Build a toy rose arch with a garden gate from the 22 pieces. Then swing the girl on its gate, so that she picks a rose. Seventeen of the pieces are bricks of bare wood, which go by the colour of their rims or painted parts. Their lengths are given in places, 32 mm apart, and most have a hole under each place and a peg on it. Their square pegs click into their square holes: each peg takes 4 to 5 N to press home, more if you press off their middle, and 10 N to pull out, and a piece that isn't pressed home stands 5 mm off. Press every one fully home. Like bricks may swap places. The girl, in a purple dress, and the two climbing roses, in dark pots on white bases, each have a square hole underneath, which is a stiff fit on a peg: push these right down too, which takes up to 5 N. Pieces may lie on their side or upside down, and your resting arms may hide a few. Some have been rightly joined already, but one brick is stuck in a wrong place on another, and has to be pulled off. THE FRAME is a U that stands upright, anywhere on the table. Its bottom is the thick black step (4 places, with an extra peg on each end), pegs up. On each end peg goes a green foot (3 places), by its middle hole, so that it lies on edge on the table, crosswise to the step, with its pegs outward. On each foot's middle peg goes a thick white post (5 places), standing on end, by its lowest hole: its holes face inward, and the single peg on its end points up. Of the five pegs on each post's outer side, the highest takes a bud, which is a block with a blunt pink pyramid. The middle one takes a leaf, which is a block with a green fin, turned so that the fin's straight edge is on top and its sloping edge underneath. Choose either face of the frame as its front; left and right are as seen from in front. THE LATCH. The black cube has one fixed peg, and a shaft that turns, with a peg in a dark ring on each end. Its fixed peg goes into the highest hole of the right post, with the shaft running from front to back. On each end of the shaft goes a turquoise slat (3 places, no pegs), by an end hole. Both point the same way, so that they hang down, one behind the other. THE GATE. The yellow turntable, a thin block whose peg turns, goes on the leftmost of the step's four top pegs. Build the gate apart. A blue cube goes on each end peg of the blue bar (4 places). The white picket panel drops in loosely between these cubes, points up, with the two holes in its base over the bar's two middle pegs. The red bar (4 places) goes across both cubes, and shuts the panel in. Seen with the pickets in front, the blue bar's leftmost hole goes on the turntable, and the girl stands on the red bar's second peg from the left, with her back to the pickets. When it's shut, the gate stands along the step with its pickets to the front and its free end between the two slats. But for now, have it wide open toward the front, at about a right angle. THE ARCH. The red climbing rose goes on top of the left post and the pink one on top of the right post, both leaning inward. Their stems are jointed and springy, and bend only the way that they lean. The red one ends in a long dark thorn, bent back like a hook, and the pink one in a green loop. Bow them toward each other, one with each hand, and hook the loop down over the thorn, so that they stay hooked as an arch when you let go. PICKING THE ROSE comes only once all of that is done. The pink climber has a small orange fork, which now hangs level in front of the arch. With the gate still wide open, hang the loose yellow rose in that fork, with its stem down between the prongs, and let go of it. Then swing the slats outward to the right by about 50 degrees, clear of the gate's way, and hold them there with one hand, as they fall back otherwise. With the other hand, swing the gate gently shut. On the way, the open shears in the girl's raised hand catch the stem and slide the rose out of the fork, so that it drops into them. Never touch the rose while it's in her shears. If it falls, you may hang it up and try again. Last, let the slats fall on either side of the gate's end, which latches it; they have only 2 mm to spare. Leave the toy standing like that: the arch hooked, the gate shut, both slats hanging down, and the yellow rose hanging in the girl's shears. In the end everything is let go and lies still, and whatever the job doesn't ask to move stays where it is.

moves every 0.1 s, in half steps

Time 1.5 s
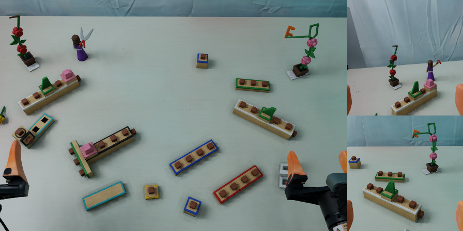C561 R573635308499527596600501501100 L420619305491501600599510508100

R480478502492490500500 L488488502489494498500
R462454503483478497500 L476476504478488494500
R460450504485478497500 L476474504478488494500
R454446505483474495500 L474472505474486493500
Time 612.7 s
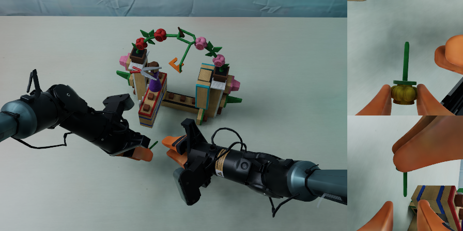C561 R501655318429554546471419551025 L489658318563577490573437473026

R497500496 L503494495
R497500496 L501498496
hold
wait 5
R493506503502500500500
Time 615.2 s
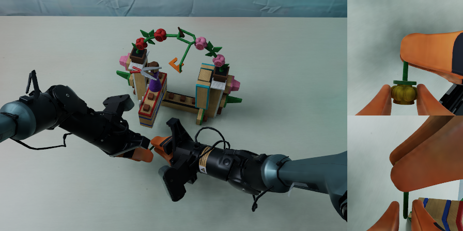C561 R494659321429553546470418549013 L489658317563577490573437473026

hold
hold
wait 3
R500500500500500500495
R500500500500500500495
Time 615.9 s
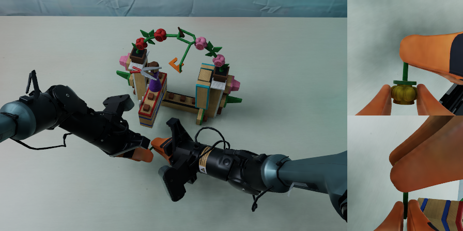C561 R494660321429553546470418549006 L489658317563577490573437473026

R500500500500500500495
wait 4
R500500500500500500506
hold
hold
hold
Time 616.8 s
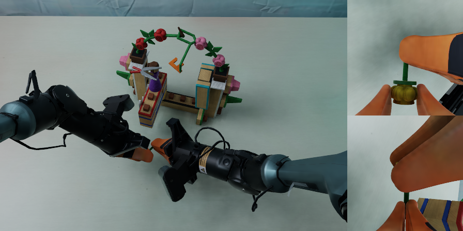C561 R494660321429553546470418549004 L489658317563577490573437473026

L500500502500500500521
L500500502500500500521
L500500500500500500512
hold
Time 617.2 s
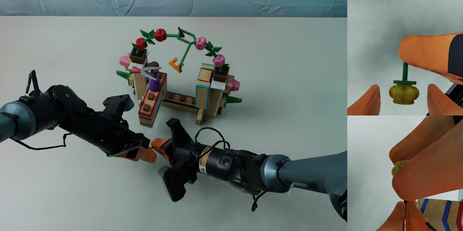C561 R494660321429553546470418549004 L489658317563577490573437473046

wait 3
L487484505
L472468505
L462446513502498500500
L454434525504494501500
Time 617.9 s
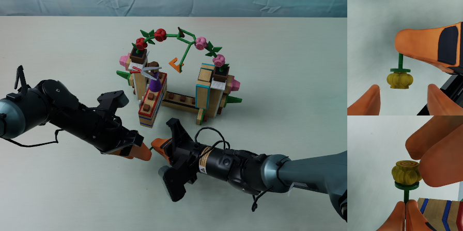C561 R494660321429553546470418549004 L486652317564576489571436472046

L457438529505494503500
R501492504496506509500 L475438539513488502516
R501482506491514516500 L491436551518482501516
R501476508488518521500 L499434559522476500507
